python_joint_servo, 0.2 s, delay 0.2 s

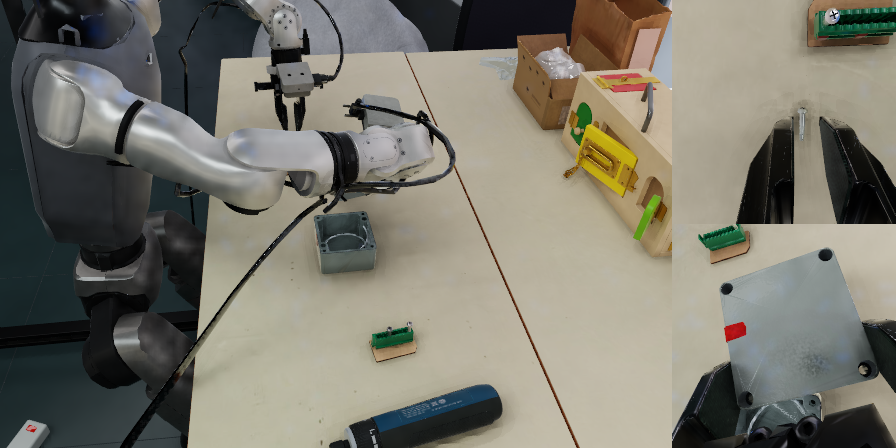R joints -79 -34 68 44 35 -2 79, 308 -11 76, -24 66 -71, 95 33 -2, 75. L joints -98 91 -115 -18 -45 19 -43, 221 193 40, 3 -34 -94, -98 -17 3, 14. Camera 224 -698 580, 6 76 -65, 100 -8 1
right.servo_j([-1.375, -0.586, 1.180, 0.771, 0.620, -0.032, 1.373])
right.gripper.move(0.075)
left.servo_j([-1.704, 1.592, -2.015, -0.310, -0.792, 0.330, -0.751])
left.gripper.move(0.014)

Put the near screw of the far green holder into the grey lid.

right.gripper.move(0.060)
left.servo_j([-1.819, 1.316, -1.943, -0.459, -0.854, 0.938, -0.661])
left.gripper.move(0.015)
